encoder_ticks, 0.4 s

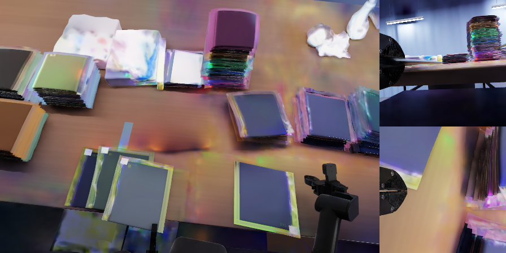R joints -16 -47 -12 -87 3 61 58, 504 -555 118, 56 15 -82, 26 -97 0, 0. L joints 37 27 -45 -101 -61 51 55, 210 194 18, 100 7 0, -1 7 -100, 8. Camera 78 34 1343, 47 3 -88, 10 -100 2
1863,1519,1917,1063,2078,2737,2711,0,2465,2357,1531,900,1354,2629,2673,8

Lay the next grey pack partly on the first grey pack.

1863,1519,1917,1063,2078,2737,2711,0,2462,2354,1536,911,1361,2619,2686,37
